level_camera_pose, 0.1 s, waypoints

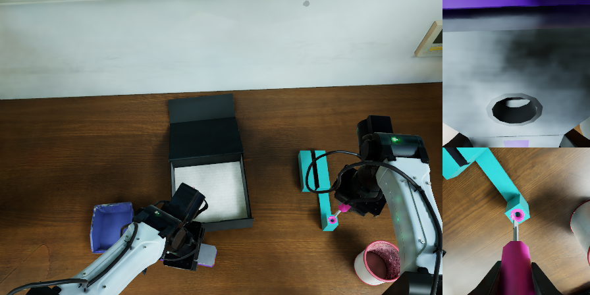R 266 772 269, -4 100 -2, 80 2 -60, 21. L -74 871 186, 24 97 0, 20 -5 98, 44. Camera 941, -1 88 47, 100 1 0
R567693317496600498580502440021 L481718296524597500520495598044

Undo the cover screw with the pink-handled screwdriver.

R566693317495600498580503440007 L480729293523597495511502599033
